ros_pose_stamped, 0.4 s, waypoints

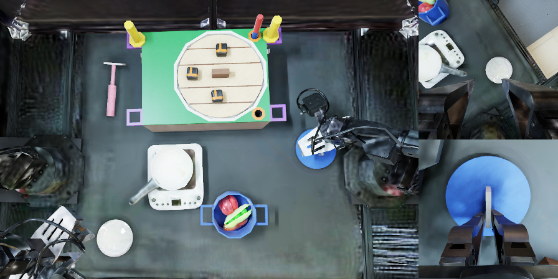R 82 -288 28, 1 1 -100, -43 90 1, 5. L -149 258 256, -21 -30 -93, -82 57 0, 37. Camera -1 0 851, 11 1 -99, 0 -100 -1
right_pose: {position: {x: 0.0815, y: -0.2882, z: 0.0279}, orientation: {x: -0.221, y: 0.975, z: 0.006, w: 0.004}}
right_gripper: {position: 0.0052}
left_pose: {position: {x: -0.1492, y: 0.2582, z: 0.2562}, orientation: {x: 0.457, y: -0.869, z: 0.086, w: 0.167}}
left_gripper: {position: 0.0365}

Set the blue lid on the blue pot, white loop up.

right_pose: {position: {x: 0.0781, y: -0.2869, z: 0.0755}, orientation: {x: -0.223, y: 0.975, z: 0.004, w: 0.001}}
right_gripper: {position: 0.0000}
left_pose: {position: {x: -0.1507, y: 0.2526, z: 0.2464}, orientation: {x: 0.456, y: -0.874, z: 0.082, w: 0.150}}
